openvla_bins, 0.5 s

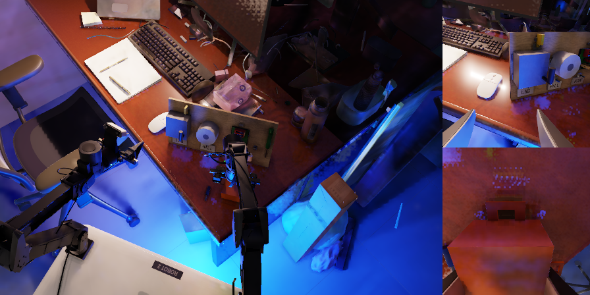R 46 133 1307, 2 48 88, 96 22 -14, 72. L -292 -24 1250, 56 -50 66, 82 42 -38, 65. Camera 1244, 0 -51 -86

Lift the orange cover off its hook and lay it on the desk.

128 133 135 127 128 129 90 128 128 128 128 128 128 189
